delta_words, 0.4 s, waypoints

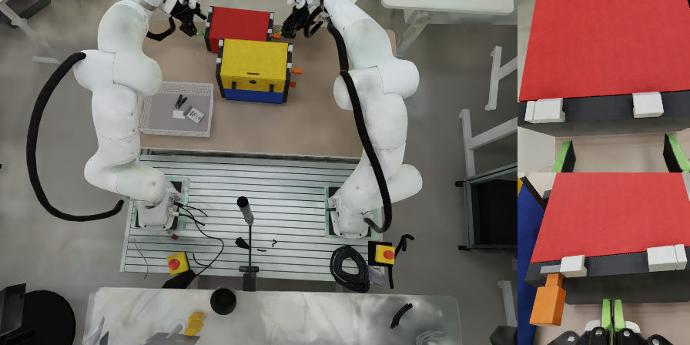R 77 1094 835, -78 62 -8, 11 26 96, 1. L -232 1098 872, 67 74 -8, -12 0 -99, 77. Camera 1164, 0 98 22, 100 0 0

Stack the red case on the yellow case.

R left 12 away 1 tipaway 0 close 1 L right 11 down 1 near 1 tipaway 0 close 1
